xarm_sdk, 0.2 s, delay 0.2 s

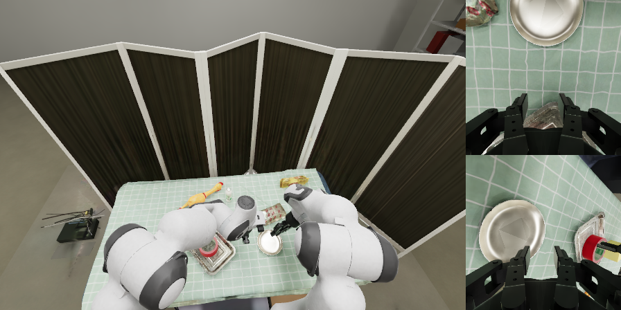R 401 -249 116, -16 60 -78, -32 72 62, 32. L 389 -86 127, 3 -1 -100, -100 -8 -3, 40. Camera -58 -17 1161, 70 -2 -71, -4 -100 0
right.set_servo_cartesian([401.3, -249.0, 116.3, 141.9, 4.4, -159.3])
right.set_gripper_position(318)
left.set_servo_cartesian([388.7, -85.9, 126.6, -178.3, -0.9, -85.2])
left.set_gripper_position(400)

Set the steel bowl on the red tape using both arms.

right.set_servo_cartesian([405.8, -300.3, 90.7, 133.5, 1.9, -172.4])
right.set_gripper_position(319)
left.set_servo_cartesian([393.8, -139.1, 77.1, -180.0, -0.7, -86.5])
left.set_gripper_position(405)
